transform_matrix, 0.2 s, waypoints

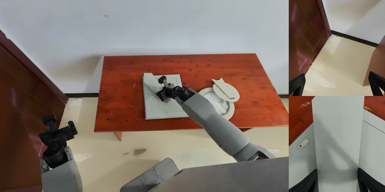R 526 -298 48, 68 13 -72, 19 -98 1, 57. L 551 270 149, 80 4 -60, -5 -99 -13, 89. Base. Head -30 63. Camera 185 22 823, 41 -24 -88, -49 -87 1
right matrix: 0.710 0.193 0.678 0.526 0.145 -0.981 0.128 -0.298 0.689 0.007 -0.724 0.048; gripper: 0.057
left matrix: 0.603 -0.048 0.796 0.551 -0.129 -0.991 0.038 0.270 0.787 -0.125 -0.604 0.149; gripper: 0.089
base: 0.000 0.000 0.000
head: -0.516 1.098

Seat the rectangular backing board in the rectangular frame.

right gripper: 0.085
left matrix: 0.602 -0.048 0.797 0.551 -0.129 -0.991 0.038 0.270 0.788 -0.126 -0.603 0.149
